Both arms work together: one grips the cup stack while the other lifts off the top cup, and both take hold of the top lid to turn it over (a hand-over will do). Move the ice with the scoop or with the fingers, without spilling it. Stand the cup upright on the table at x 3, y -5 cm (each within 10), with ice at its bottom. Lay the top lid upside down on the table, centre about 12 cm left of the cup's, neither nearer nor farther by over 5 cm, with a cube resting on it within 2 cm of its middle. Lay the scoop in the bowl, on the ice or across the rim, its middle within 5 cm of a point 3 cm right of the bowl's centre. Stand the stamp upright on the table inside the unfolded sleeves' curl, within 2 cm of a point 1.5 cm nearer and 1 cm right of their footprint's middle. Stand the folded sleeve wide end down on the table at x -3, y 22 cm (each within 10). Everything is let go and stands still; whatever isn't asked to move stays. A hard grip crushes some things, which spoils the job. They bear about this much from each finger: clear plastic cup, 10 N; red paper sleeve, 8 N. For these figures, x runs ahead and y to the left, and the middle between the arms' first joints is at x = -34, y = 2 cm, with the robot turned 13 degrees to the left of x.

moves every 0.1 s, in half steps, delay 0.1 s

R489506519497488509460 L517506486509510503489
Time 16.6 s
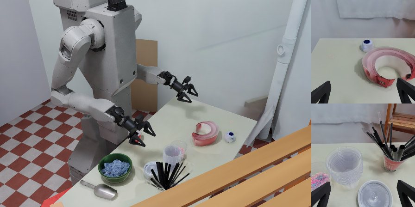C534 R492745529579535450446502416089e360735620 L559748628577536448445499417089e427737712

R477516542493476519460 L531512474521522505489
R463522559492468527460 L561514459533536506494
R464526551494474523478 L551502475524524500500
R460526563491466530494 L561506466529532504500e656510537
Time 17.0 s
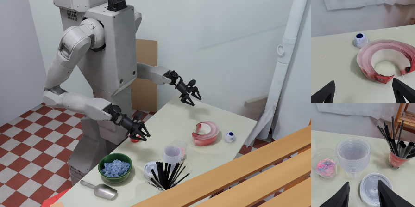C534 R487747537582543462461492408032e350731612 L566750622566549442431507428078e443739716

R453530580489454537500 L570520453539544508500
R443532601486444543500e393436381 L583532441549554512500e754476544
R429538606483440550500e394424361 L610524441556560511500e800448537
R422544617482434556500e405418342 L627524438563564511500e833416522
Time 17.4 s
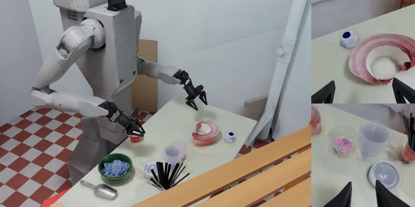C534 R482749547581554475482482403032e338725601 L571755614550560438418511444078e465740720

R417542628481428558500e421414319 L636532433571572515500e859382499
R409544634479422562500e441410298 L651538430580580518500e878348467
R400548642477418566500e465410280 L673542431590588519500e892318431
R390550649475412570500e495416267 L696546433601596521500e902290384
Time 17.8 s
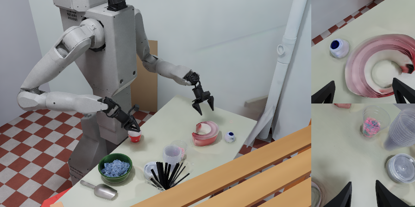C534 R476754562572569492513475404032e330718584 L577757603534570437407514465078e490736720

R384552653473408574500e526428263 L719552435612604523500e901266333
R380550648469404576500e542468329 L744554437625614524500e895246274
R389560628469412569500e547494384 L753566450627612523500e866246246
R408564600474430558500e551510422 L765576464630612521500e842246216
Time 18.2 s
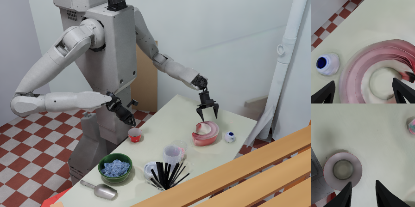C534 R466760582551585509553477418032e330713566 L579762591520577439402513485078e507731713

R445560554480458538500e539522472 L762580488625600517500e808260230
R481550522488480518500e523526513 L756582508620590513500e773274243
R505526497 L751566529612580509500e749286265
R504508499 L739548544605570506500e722298285
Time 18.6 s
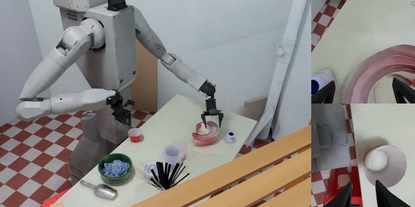C534 R458771592531595509575482436032e336716560 L584770581505585447401511507078e523724702

R495502503 L727530557597562504500e697310309
R494502502 L712514564589552503500e673326330
R494504502 L696500568579544500500e650342353
R495504503 L679488572569536499500e626358376
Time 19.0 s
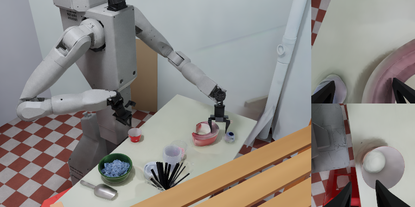C534 R458771592531595509575482436032e336716561 L593777580497592462403506523078e534716691

R495502503 L661478570559528499500e603378399
L638474566550520495500e582398421
L613474557537514494500e560420443
L586474541524508493500e542444462
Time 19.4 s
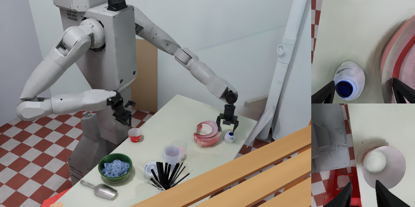C534 R458771592530595509575482436032e336716562 L606777586493598482406500534078e544706682

L552476520512502497500e523468480
L518490505
L492508498
L487516502
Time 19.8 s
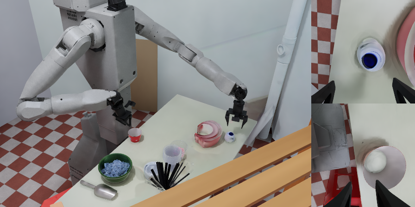C534 R458771592530595509575482436032e336716562 L615772589495599487406500534078e548700678

L492512503
L495508503
L497506502
L498504501
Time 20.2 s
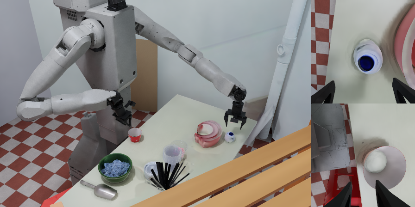C534 R458771592530595509575482436032e336716562 L613773589494599487406499534078e548700678

hold
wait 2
R501518497 L495514496
R502536496 L490528492
R505544497e494520562 L483538485
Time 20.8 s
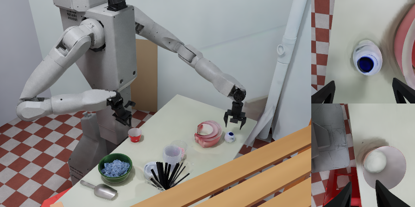C534 R457773592530595509575482437032e335717564 L613775588495599487406500535078e547701677

R507542503e497526577 L478540486
R509534510 L485536488
R508530516 L491532494
R511524502e506518552 L499528498
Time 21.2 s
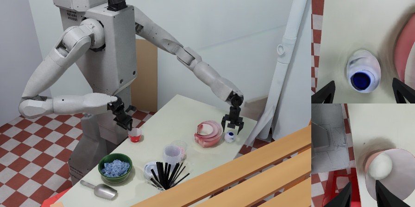C534 R458781593530595510575483436032e335720574 L610783586494599487406499535078e545704674

R512520499e504518560 L500524500
R511510505502504499483 L499520498
R500504514504502502483 L498518497
R500500500500502500485e500504524 L498510497499500498462
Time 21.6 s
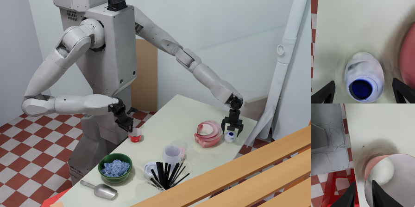C534 R460783593530595509575483436018e336722580 L610786587494599487406499535078e544705672

R503500498499500498493e500504524 L498504497499500498462
L498504501500500500477
R502500506 L501502502500500500487
L501500502500500500487
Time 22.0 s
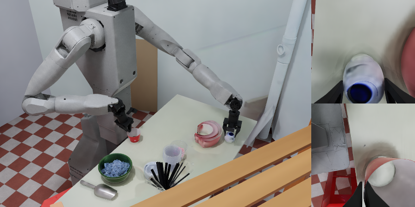C534 R460783592530595509575482436004e335722582 L610787586495599487406500535055e543705672

L500500500500500500487
hold
hold
hold
hold
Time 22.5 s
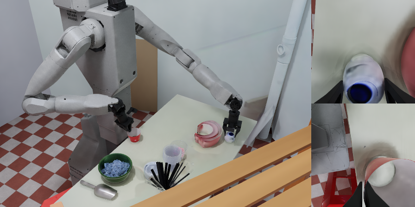C534 R460783592530595509575482436004e335722583 L610787586495599487406500535055e543705672

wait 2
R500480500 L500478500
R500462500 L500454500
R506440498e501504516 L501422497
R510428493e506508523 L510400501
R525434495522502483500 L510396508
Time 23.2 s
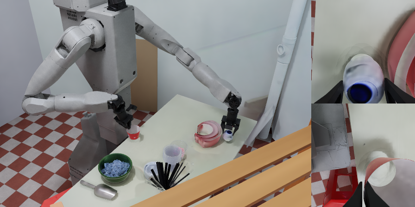C534 R460774590529596507575482436004e335722584 L606777584492599487407498536055e545703677

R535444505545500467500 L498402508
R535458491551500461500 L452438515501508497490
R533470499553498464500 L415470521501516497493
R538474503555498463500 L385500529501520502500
